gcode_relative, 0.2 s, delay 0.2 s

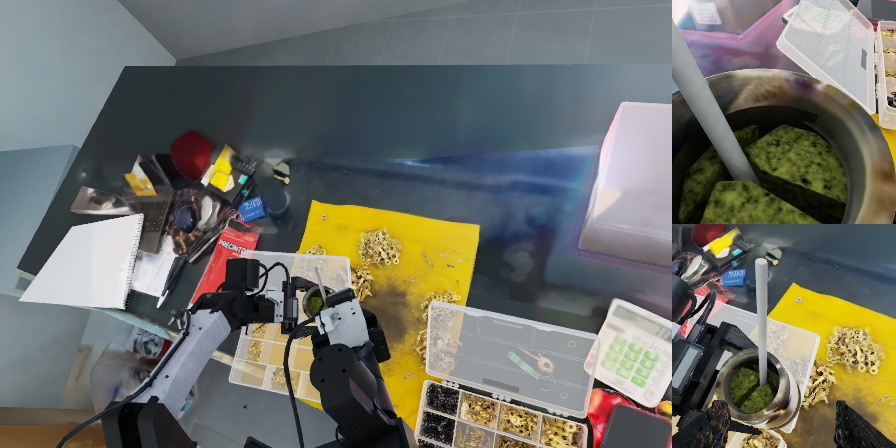R 348 98 280, 59 63 -50, 60 -76 -25, 52. L 361 179 147, 32 -89 -32, -95 -31 -8, 71. Camera 322 -140 875, 25 43 -87, 30 -89 -35

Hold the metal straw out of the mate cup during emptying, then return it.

T1 G91 G1 X0.3 Y2.3 Z-0.3 A0.1 B0.1 C0.1 S51.2
T2 G91 G1 X-0.9 Y-0.8 Z-5.1 A-0.2 B-0.2 C-0.6 S29.9
